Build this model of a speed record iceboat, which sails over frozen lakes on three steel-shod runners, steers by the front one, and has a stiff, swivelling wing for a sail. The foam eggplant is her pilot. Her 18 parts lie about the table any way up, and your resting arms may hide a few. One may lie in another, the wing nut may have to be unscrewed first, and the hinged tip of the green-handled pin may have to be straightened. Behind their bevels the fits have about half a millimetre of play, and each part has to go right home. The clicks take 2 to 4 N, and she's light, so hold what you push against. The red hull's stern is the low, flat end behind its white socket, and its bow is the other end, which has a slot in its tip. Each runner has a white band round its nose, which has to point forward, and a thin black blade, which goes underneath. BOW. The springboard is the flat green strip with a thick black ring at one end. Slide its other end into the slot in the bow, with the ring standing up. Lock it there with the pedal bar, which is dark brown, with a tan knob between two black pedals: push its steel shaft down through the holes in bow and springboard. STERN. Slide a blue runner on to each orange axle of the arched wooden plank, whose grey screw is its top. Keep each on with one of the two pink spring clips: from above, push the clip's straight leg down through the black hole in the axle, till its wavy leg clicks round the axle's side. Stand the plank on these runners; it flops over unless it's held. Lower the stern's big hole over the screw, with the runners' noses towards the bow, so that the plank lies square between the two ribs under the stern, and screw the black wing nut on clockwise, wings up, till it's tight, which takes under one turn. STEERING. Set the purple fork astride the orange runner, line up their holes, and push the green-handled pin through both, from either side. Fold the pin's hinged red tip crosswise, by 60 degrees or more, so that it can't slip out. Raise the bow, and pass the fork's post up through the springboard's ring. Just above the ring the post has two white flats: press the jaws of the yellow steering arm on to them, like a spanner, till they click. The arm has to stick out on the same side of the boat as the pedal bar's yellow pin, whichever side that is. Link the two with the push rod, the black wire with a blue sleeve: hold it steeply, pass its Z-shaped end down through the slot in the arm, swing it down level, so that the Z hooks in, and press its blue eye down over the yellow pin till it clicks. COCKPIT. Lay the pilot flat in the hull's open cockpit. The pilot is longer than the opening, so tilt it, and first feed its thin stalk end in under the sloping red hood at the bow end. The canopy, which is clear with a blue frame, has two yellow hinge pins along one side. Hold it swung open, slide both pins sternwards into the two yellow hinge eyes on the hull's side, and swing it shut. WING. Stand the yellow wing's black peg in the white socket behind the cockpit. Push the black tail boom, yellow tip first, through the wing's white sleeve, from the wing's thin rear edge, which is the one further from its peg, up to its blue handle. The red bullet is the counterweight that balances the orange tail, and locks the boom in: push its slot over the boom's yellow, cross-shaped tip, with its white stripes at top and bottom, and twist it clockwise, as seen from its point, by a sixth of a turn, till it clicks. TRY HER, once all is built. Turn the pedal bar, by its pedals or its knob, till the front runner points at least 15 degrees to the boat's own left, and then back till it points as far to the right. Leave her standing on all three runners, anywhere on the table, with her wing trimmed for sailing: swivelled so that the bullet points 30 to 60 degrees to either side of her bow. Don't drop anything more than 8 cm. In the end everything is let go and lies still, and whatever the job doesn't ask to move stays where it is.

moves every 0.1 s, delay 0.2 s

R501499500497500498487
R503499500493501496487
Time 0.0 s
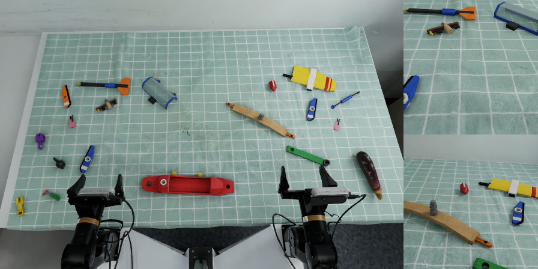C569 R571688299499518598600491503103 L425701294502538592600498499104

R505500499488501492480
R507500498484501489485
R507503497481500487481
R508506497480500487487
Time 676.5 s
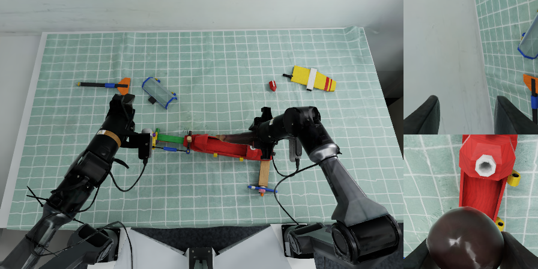C569 R537691321470594517495516401040 L454657332513552584484585450037

R502509500 L524538491474503501500
R502508499 L525538489474504501500
R502508499 L526538488474505501500
R502508499 L527539487474505501500
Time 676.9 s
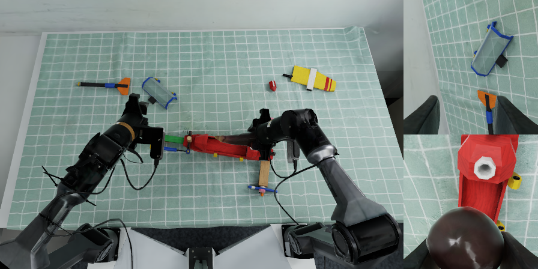C569 R537692321471594518495517402040 L461667331514571569485570431037

R502507500 L527539487474506500500
R501505500 L526540488474506500500
R501503500 L524542490474505499500
L521543492474504499500
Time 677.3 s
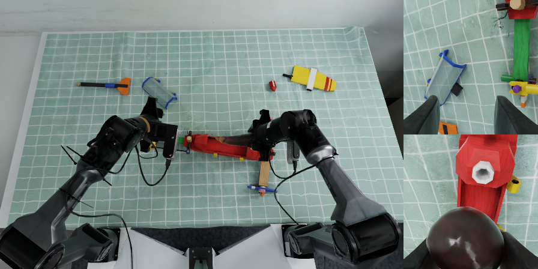C569 R537694321472594517494516401040 L471681328519589542481546413037

L513531494482503499500
L509532497483502499500
L507535500483500499500
L505535501483500499500
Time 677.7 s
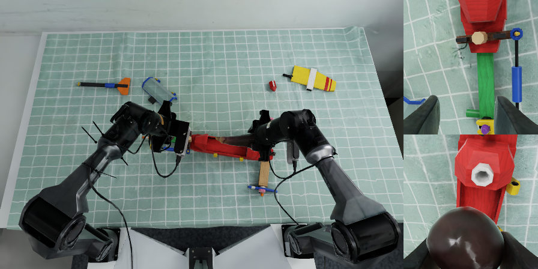C569 R537694321472594517494516401040 L477692327522595521479526406037

L501535501485499499500
L498531501488499500500
L496527501490499500500
L497523501492499500500
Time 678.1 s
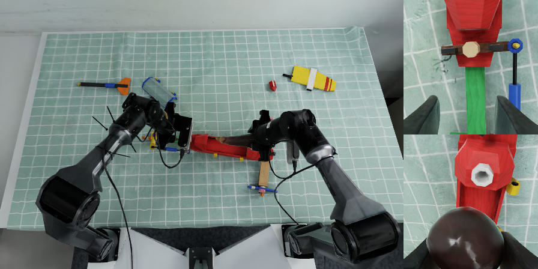C569 R537694321472594517494516401040 L478703329523597507482511402037

L497519501493499500500
L498515500494499500500
L499513499495500500500
L499511499497500500500
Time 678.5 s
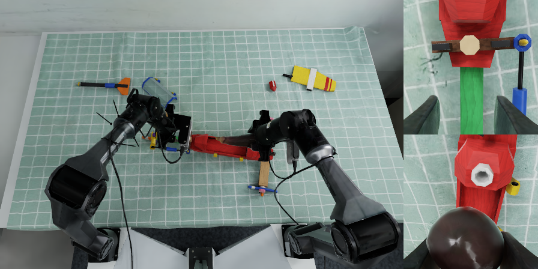C569 R537694321472594517494516401040 L478710330523597501485504401037

L500511498
L500511498
L499513497
L499512496497501501500
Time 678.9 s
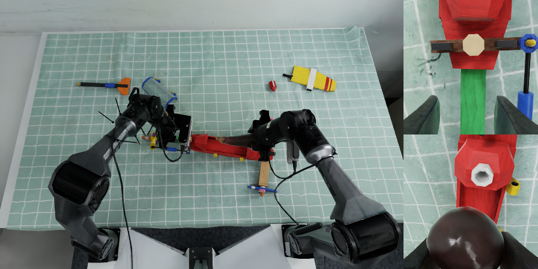C569 R537694321472594517494516401040 L478712330524597500486504401037

L498510494496501501500
L498507494497501501500
L498505494
L498505495
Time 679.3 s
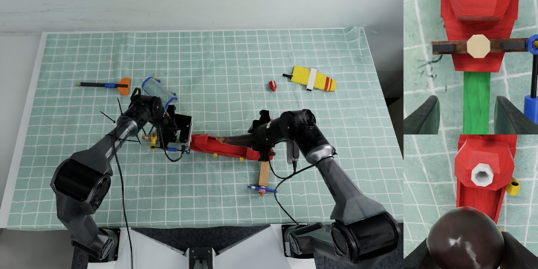C569 R537694321472594517494516401040 L478714331524597499486503401037

L498505494
L498505495
L498504496
L499502498
hold
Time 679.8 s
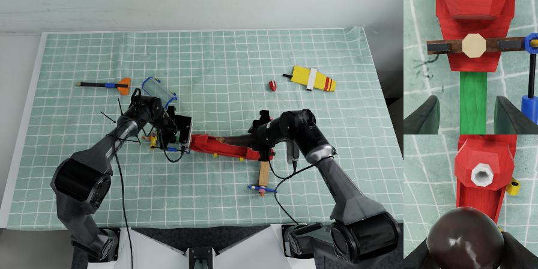C569 R537694321472594517494516401040 L478715330524597498485502401037

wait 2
L500506499
L499511498498500500500
L500509499
L501509501
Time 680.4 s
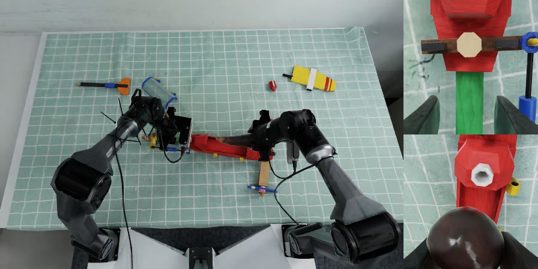C569 R537694321472594517494516401040 L478716329523597497485501401037

L502508502
L502509502
L502509501
L502507501
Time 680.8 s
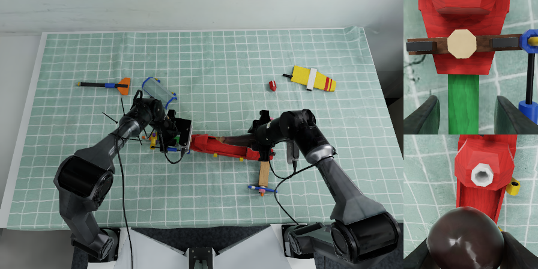C569 R537694321472594517494516401040 L477719328523597495485499401037

L502507501
L503507502
L503505501
L502503501
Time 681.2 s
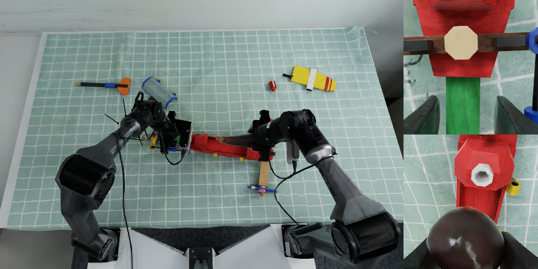C569 R537694321472594517494516401040 L477722328523597495485499401037

L502501501
L502500501
L502500501
L502500501
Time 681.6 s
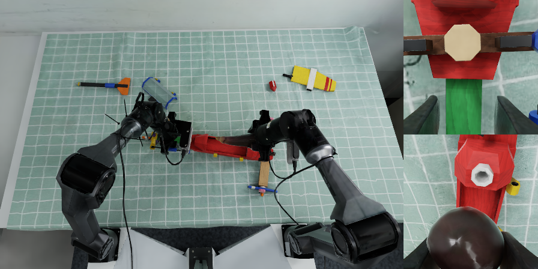C569 R537694321472594517494516401040 L477723329523597495486499401037

L502500500
L502500500
L501500500500501499473
L501499500500501500473
L500500500499500500486
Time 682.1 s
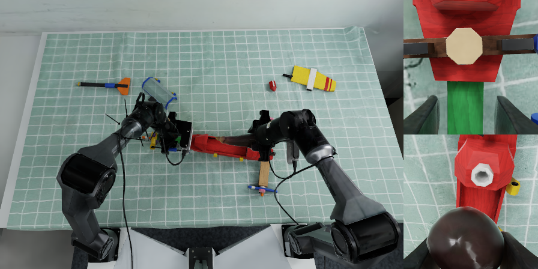C569 R537694321472594517494516401040 L478723329524597496485500401024

L500500500499500500489
L500499501500500500489
L500500501500500500489
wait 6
R498503497499500499500
R496506495499499498500
R494510495
R493513498
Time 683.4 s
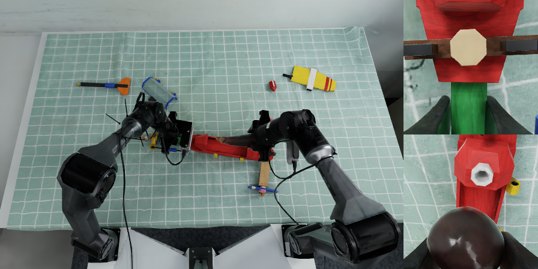C569 R537695320472595516495515401040 L478723329524597496485500401022

R492515502
R492516503
R491516504501501501500
R490515504501501502500
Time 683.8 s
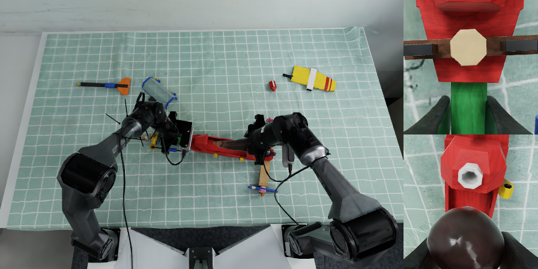C569 R534700319473595515496514401040 L478723329524597496485500401022

R488512504502501505500
R485509504502500507500
R483507504502500509500
R482506504502500509500
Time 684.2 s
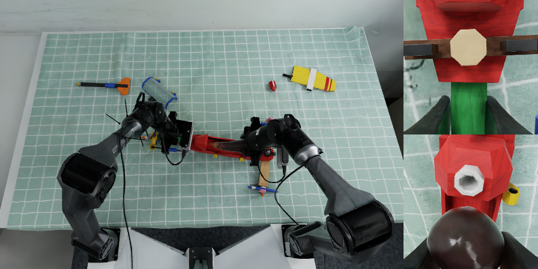C569 R532705319471594516494515401040 L478723329524597496485500401022

R485507504502500509500
R487507504502500510500
R491508503503500510500
R495509503503500511500
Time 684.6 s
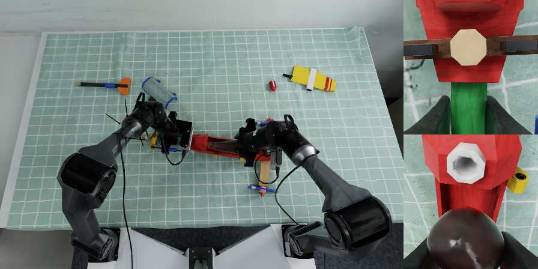C569 R527707320464592516494515401040 L478723329524597496485500401022

R498509504503501511500
R499508504503501510500
R500504504502501507500
R501504504502501507500
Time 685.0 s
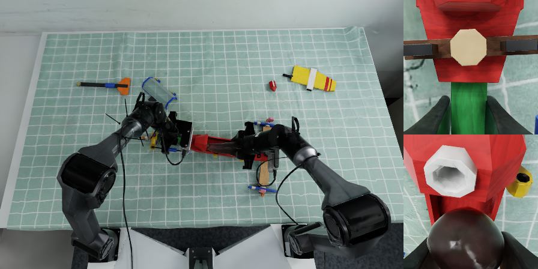C569 R525711319452586517492516402040 L478723329524597496485500401022

R501505504502501507500
R501505503502500506500
R501505503502501507500
R502506503502501507500
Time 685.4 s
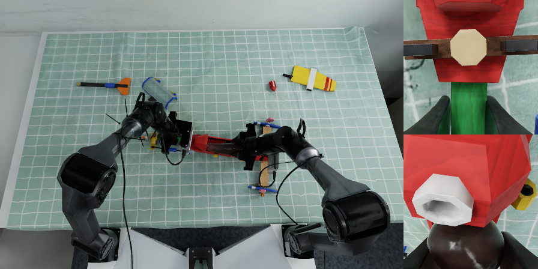C569 R525713319446582518491516402040 L478723329524597496485500401022

R502504503502501505500
R501501503501501503500
R501500502
R501499502
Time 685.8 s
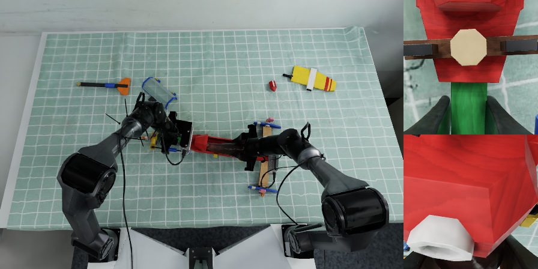C569 R526715320442579520490517402040 L478723329524597496485500401022

R501499502
R500499502
hold
hold
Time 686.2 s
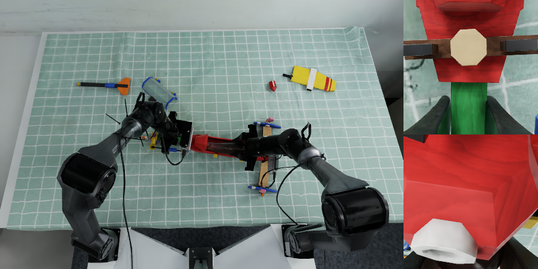C569 R526715320442579520490518402040 L478723329524597496485500401022

hold
hold
hold
R500500499
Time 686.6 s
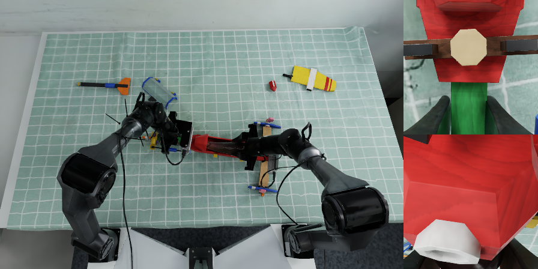C569 R526714321442579520489517402040 L478723329524597496485500401022

R500500498500499499500
R500500498500499499517
R500500498500499499517
R500500498500499499508
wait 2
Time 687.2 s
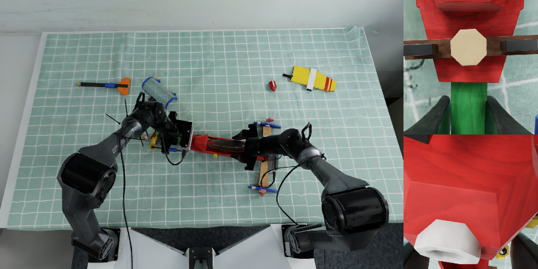C569 R526715320442579520489518402057 L478723329524597496485500401022

hold
hold
hold
hold
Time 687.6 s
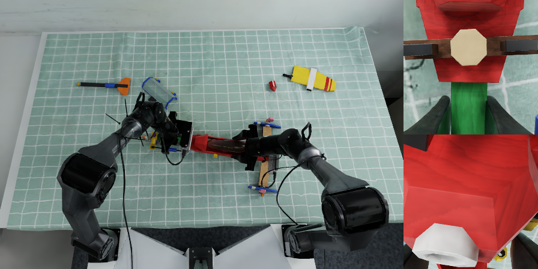C569 R526715320442579520490517402057 L478723329524597496485500401022

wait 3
R501497500
R503496499
R508489498
R512483495
R514482496
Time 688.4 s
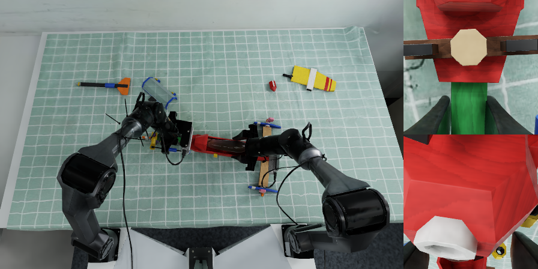C569 R527713320442579520490518402057 L478723329524597496485500401022

R513484497
R508489500
R504493502
R502495503
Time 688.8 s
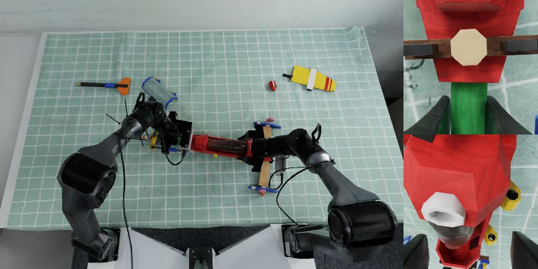C569 R531709317442579519491517402057 L478723329524597496485500401022

R502496504
R502496504
R501496505
R501497503
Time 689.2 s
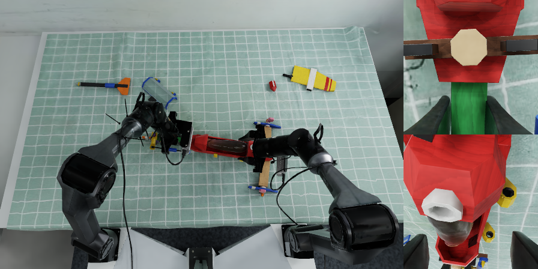C569 R531709317442579519491517402057 L478723329524597496485500401022

R500499502
hold
hold
hold
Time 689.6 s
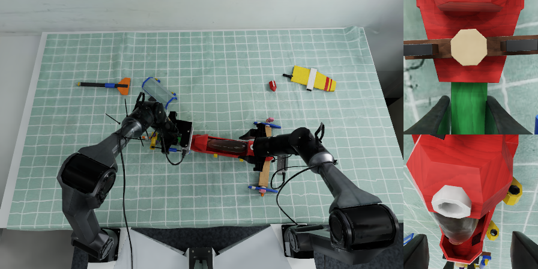C569 R531708318442579520490517402057 L478723329524597496485500401022

L500500500500500500517
L500500500500500500517
L500499500500500500511
hold
hold
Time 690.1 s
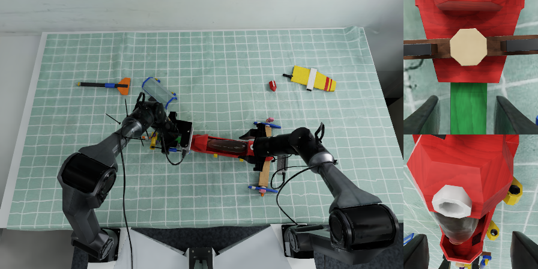C569 R531708318442579520490517402057 L478723329524597496485499401037

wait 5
R501493503503497499500 L499494500
R501486506506494497500 L497489500
R502478509510489494507 L493475500
R502474510513486492507 L489461501502500500500
R501477508513485491507 L483457495503499500500
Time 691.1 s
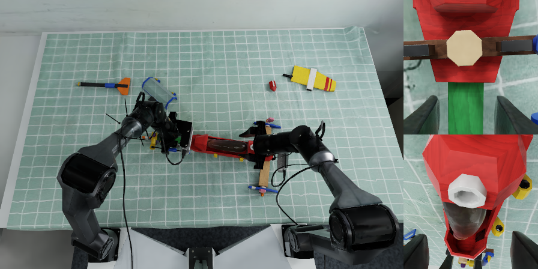C569 R531705320442579521493521403058 L478722328524597495484499401037

R500482506512485492500 L478460489504498500500
R500486504511486492500 L477466485504498500500
R499488505510487493500 L476481475501498501500
R498489505511487492500 L475494466499499502500
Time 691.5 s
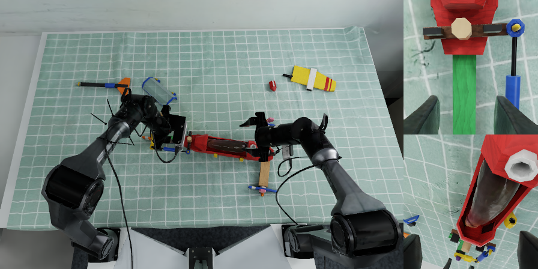C569 R532698324446580524509534407066 L474708327525597499485503401037

R498489506511487493500 L476502462498500503500
R498491506511487493500 L478511462498500503500
R497491507511487492500 L480518464498501503500
R497492507511487492500 L481523466
